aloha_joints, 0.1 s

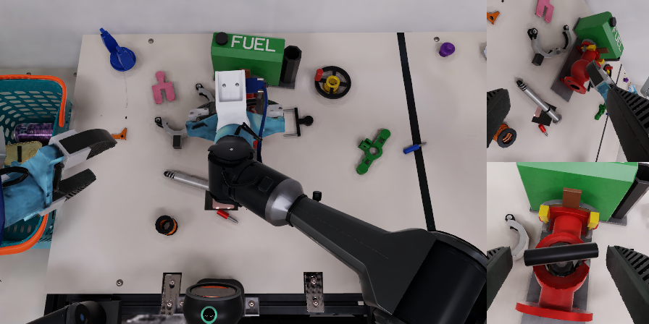R joints 52 109 -77 -54 46 84, 391 -2 114, 72 -1 -70, 3 -100 5, 87. L joints 22 56 -41 -50 62 5, 258 218 206, 60 -48 -64, 33 -58 75, 93. Camera 106 -15 709, 28 1 -96, 0 -100 -1
[0.387, 0.973, -0.719, -0.879, 1.075, 0.082, 0.99, 0.907, 1.905, -1.339, -0.948, 0.801, 1.473, 0.93]

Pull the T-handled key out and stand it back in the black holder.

[0.387, 0.973, -0.719, -0.879, 1.075, 0.082, 1.00, 0.912, 1.900, -1.338, -0.953, 0.803, 1.473, 0.93]
